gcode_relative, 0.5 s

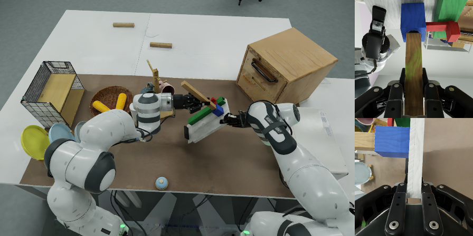R 462 -173 223, 30 65 -70, 2 -74 -68, 16. L 525 -87 306, 5 -100 1, 100 5 -8, 23. Camera -119 21 1126, 55 3 -83, 5 -100 -1

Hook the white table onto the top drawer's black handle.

T1 G91 G1 X4.4 Y-9.3 Z10.4 A0.7 B10.0 C9.4 S0.0
T2 G91 G1 X1.0 Y0.7 Z-0.5 A0.8 B9.8 C9.4 S0.0
